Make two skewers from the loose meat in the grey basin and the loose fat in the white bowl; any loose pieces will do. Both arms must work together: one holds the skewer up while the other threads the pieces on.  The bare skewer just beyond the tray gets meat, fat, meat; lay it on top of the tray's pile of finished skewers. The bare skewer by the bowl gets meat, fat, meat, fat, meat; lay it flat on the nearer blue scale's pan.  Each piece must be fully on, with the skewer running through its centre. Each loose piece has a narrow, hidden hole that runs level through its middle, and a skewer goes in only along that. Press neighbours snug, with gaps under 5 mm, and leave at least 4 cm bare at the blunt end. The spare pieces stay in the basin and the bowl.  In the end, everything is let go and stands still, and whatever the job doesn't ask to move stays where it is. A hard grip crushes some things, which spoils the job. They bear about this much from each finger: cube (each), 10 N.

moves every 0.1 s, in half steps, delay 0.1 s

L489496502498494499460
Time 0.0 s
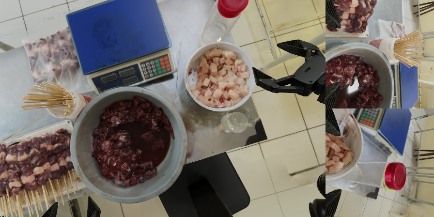C586 R569631297445558561573498568095e613622187 L434635198487559580598497518095e498594086

L479492506497488498460
L455478518494476498460e445554533
L437470523492466497460e413594574
L419456528490460501460
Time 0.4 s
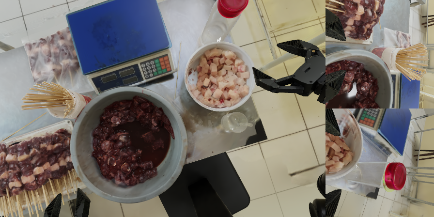C586 R569631297445558561573498568095e613622187 L429635199479564574594494532052e491601091

L409448536492454502465
L395444536490450501478e305470527
L385450525483438493490e285414494
L376454521476426486500e270386503
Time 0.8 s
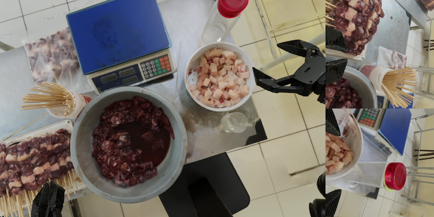C586 R569631297445558561573498568095e613622187 L417629206463565567586497551014e471612104

L369466514469414477500e262368527
L371490513465408470500e269358556
L379514516461408465500e287350582
L399532526464416467500e319346603
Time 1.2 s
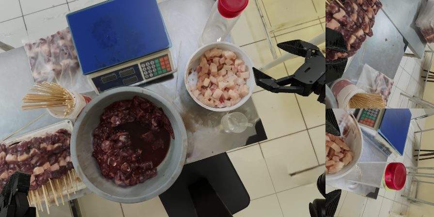C586 R569631297445558561573498568095e613622187 L400620215448570548562492578012e442597108

L415532542474428473500e361354616
L424526553484436480500e401380624
L421518561489438483500e428398634
L413514567492434483500e444406650
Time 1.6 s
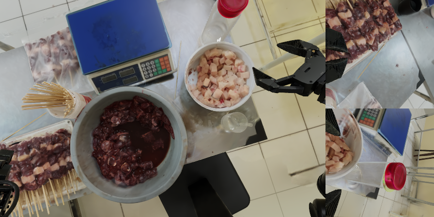C586 R569631297445558561573498568095e613622187 L389627224450585519528495596012e419577127

L396512573491424482500e456402672
L384526577491416484500e472426688
L377534581490412486500e491446702
L379556581492414494500e513472705
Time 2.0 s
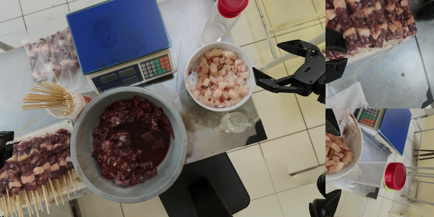C586 R569631297445558561573498568095e613622187 L383636234460592503499497600012e415572147

L397570576494426501500e537496690
L434582560499448502500e554520654
L465588539498464499500
L481568521499474497500
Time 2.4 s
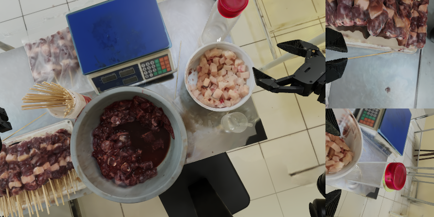C586 R569631297445558561573498568095e613622187 L367651248466593484456499590012e421573180

L492548512499482497500
L493522503500492500500
L497504501
hold
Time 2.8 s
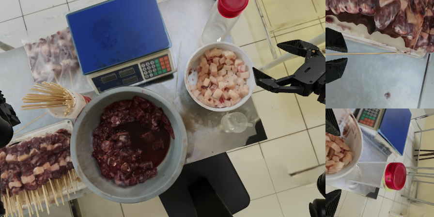C586 R569631297445558561573498568095e613622187 L365660251469593481448500585012e430576193

hold
hold
hold
L491526492505498503500
L483552486510498507500
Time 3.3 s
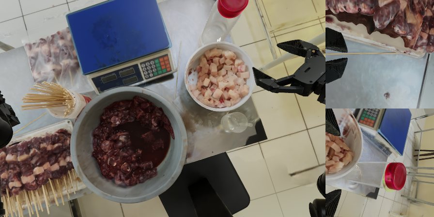C586 R569631297445558561573498568095e613622187 L365660251468593482447498585012e430577192

L477588470516498508500
L472610467521498512500
L485590468510498507500
L500558478503498499500
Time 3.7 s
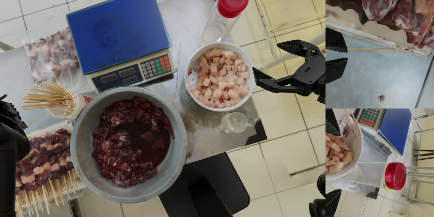C586 R569631297445558561573498568095e613622187 L358677246460592493447484583012e428584185

L501526498
L501514496
L504506501500500500495
L504502501500500500495
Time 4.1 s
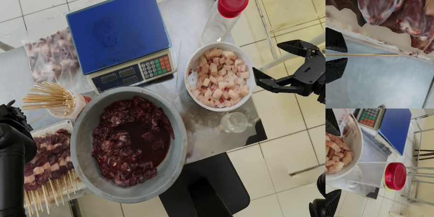C586 R569631297445558561573498568095e613622187 L358682245460592494447483583011e430587186

L504502501500500500495
L501502498500500500495
hold
hold
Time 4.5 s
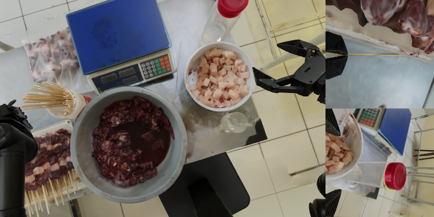C586 R569631297445558561573498568095e613622187 L358682245460592494447482583002e430587186

hold
hold
L501502498500500500509
hold
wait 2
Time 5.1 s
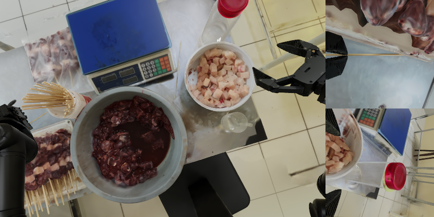C586 R569631297445558561573498568095e613622187 L358682245460592494447482583002e430587185

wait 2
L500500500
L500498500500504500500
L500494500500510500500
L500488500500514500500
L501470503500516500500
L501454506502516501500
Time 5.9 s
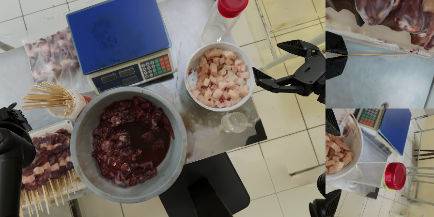C586 R569631297445558561573498568095e613622187 L359681245460592497453483587002e426586180

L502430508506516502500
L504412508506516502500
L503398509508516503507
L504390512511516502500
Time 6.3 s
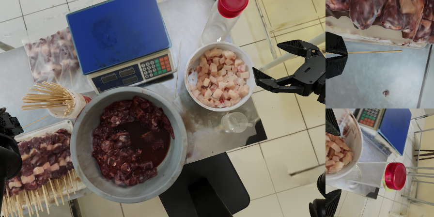C586 R569631297445558561573498568095e613622187 L360668244460592503463481591001e419580168

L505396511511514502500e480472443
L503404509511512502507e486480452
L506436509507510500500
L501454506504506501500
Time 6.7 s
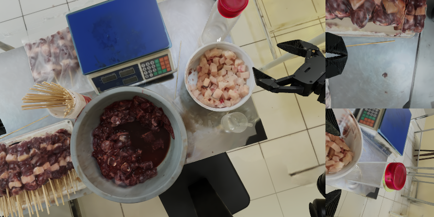C586 R569631297445558561573498568095e613622187 L361649245460591512472475593000e415574158

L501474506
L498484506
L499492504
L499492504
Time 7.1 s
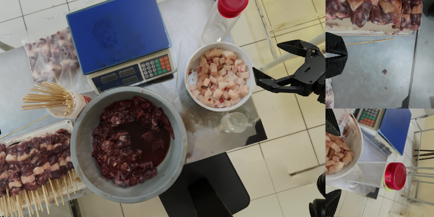C586 R569631297445558561573498568095e613622187 L361646245460591514474474593000e414573156

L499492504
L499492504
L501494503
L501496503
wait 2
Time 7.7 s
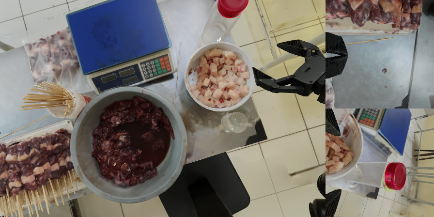C586 R569631297445558561573498568095e613622187 L361645246460591514474474593000e414573156

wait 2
L500508500497498501514
L502518501496496499513
L504538501494492498510
L506552499489490498500
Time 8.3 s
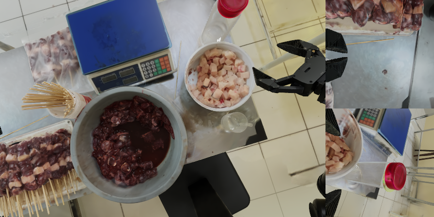C586 R569631297445558561573498568095e613622187 L362647246460591512472475593010e415574158

L510568499485488497500
L511574502485486497500
L510568499488488497500
L507562497488490497500
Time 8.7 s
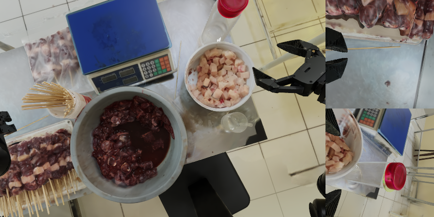C586 R569631297445558561573498568095e613622187 L363660247462592501463484591012e419579169

L504546498489492498500
L504530501493494500500
L500512500
L499504497
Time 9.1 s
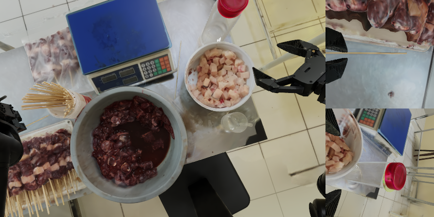C586 R569631297445558561573498568095e613622187 L365668247464593493458490590012e423582177

hold
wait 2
L493512496
L487524494
L482540491
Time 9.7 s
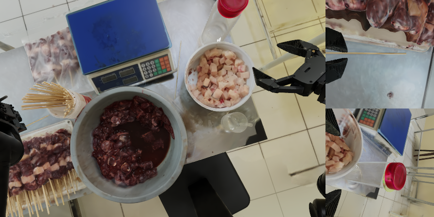C586 R569631297445558561573498568095e613622187 L363669247463593493458490590012e424583178

L479552488
L480550487
L484544487
L493532493
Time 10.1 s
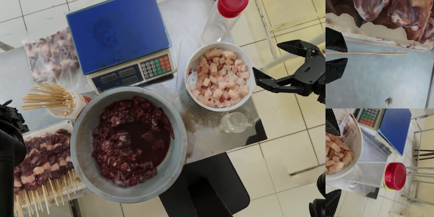C586 R569631297445558561573498568095e613622187 L359678245463593493458490590012e427585183

L499524497
L502516501
L503512499
L500506500
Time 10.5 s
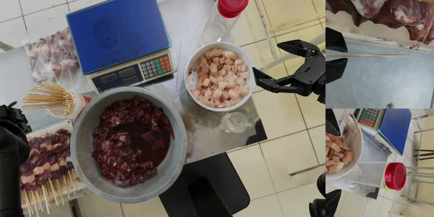C586 R569631297445558561573498568095e613622187 L359682244463593492457490590012e431586187

hold
hold
hold
hold
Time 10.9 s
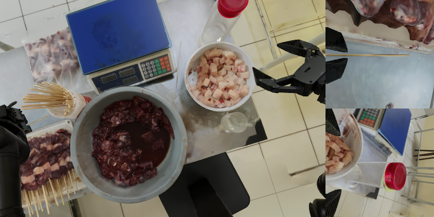C586 R569631297445558561573498568095e613622187 L358682244463593492457490590013e431586187

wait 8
L503504499500502500495
L503504499500502500495
L503504499500500500495
L503504499498500499495
L503504499499500497495
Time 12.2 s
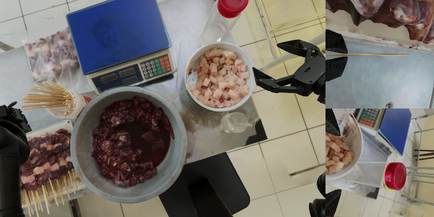C586 R569631297445558561573498568095e613622187 L358682244463592493457490590006e431586187

L503504499
L504502498
hold
L503502499
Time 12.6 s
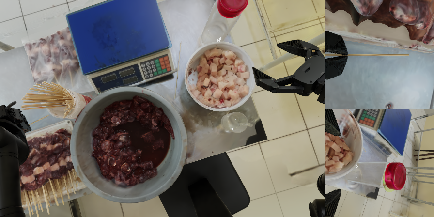C586 R569631297445558561573498568095e613622187 L358682244463593493458490590002e431586187

L503502499500500500509
hold
L503502499
hold
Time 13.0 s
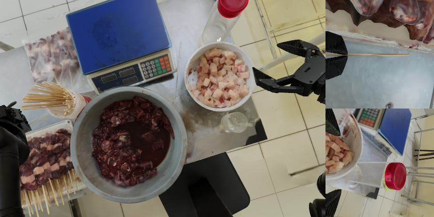C586 R569631297445558561573498568095e613622187 L358682244463593493458490590003e431586187

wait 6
L503498499
L503494499
L502478501
L499462502503502502500
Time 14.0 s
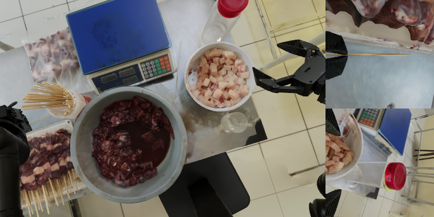C586 R569631297445558561573498568095e613622187 L359682244464593492458491590003e429586184

L497434505509506504500
L498418503509510504500
L500398507514514504500
L503386509517516507500
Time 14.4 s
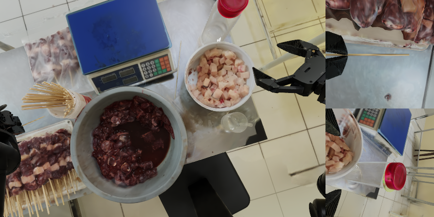C586 R569631297445558561573498568095e613622187 L360669244463593499463486592003e421582172

L501390506516514506500
L503400507514512504500e482476437
L500424507511508505500e490486457
L499450504509504504500
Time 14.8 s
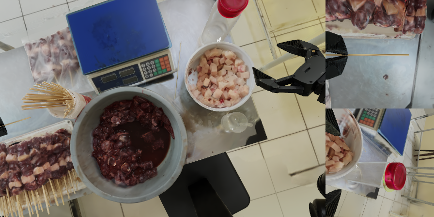C586 R569631297445558561573498568095e613622187 L362650245461591511472477593003e415576158

L497474501
L494486501
L496492502
L496492502
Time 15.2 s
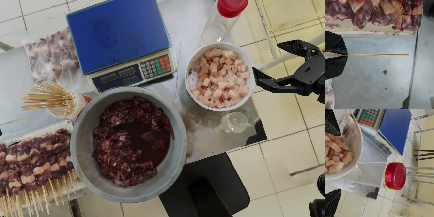C586 R569631297445558561573498568095e613622187 L362646245460591514474474593003e415575155

L496492502
L497492501
L497494501
L497496501
hold
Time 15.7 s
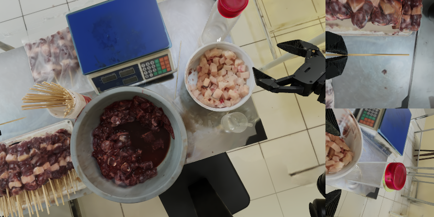C586 R569631297445558561573498568095e613622187 L362645245460590514474474593003e414574154

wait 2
L511490495503504499500
L521480490504506501500
R492494497499494502460 L543462475509510501500
R484486494498490503460 L563448467512516501500
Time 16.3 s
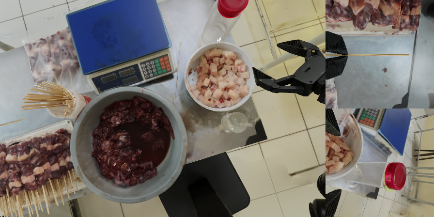C586 R568631297445558560572498569093e613622188 L365641243460590518477471593003e414571149

R471472493496482507460 L574432458515520503500
R457460488495472511460e539490557 L583426454518522502500
R451450491494466513467e539488571 L585426451517522504500
R452446490492464512478 L584426453515522503500
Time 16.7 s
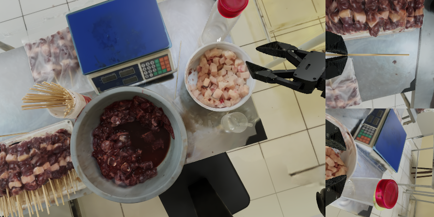C586 R560625294431556546559507580043e618621196 L380627235462586535490459591003e415560129

R445440492494464516489 L593438465514522500500
R443442491494464516500 L595444479515522503500
R441446487491464513500 L607462501512524501500
R435448486489466512500 L614478516511524498500
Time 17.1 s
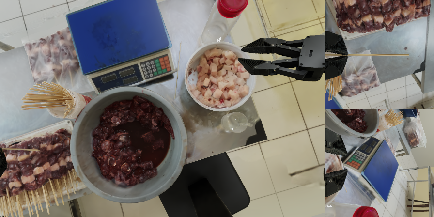C586 R548614290416550522534518592027e621618212 L399613230468580550505448586003e420546114

R423456485484476506500 L620486529512524496500e502490501
R412464480478484500500 L622490530509524497500e493500514
R396470476479486503500 L623492531509524497500
R431480488484500494500 L575496521507514497500
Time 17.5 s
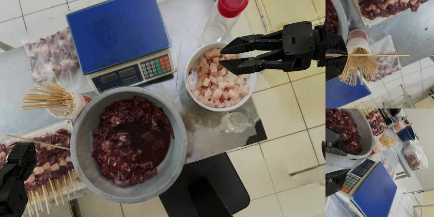C586 R532608285412547500518533593027e617614230 L422610236478576561518441579003e420545113

R432486486473510482500e553396605 L575496521507514497500
R412480477462516475500e539374629 L600492533508520498500
R375470460449516471500e520352647 L627496536508526496500
R350458448437518468500e490340656 L625500540508522496500
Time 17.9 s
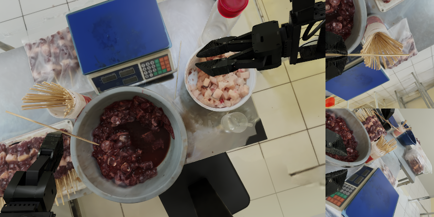C586 R518609284413548495516540590027e617607241 L441608242487572568527436572003e417552120

R337454449424524462500e453344658 L622506540508520496500
R343462461417532455500e421360644 L628516542506520494500
R352476474413536447500e394376627 L624520544503518495500
R383494488423532446500e397398602 L615522540503516492500e529620594
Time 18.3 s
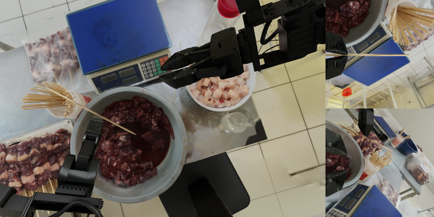C586 R496602274413548484515555582027e612596255 L465607252497567574536432564003e415571137

R413510497436526448500e407420575 L602518539503516495500e537602578
R450514503462516460500e435444548 L573518524501510496500
R478508504488504482500e468472522 L548512515499506497500
R493498503 L523508505
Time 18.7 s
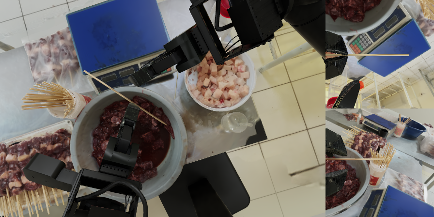C586 R483603273424560478539571558027e600586266 L482610259506565575540429558003e420588152

L508504503
L502504501
L501504498
L501504498
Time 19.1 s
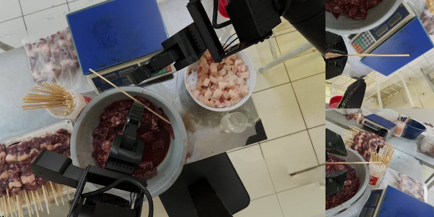C586 R482602273424561477539571558027e599585266 L484610259507565575540429558003e421590154

L501504498
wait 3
R494506498
R488510497497500501500
R475520491493500503500
R466532490489502505500
R462534485489500505500
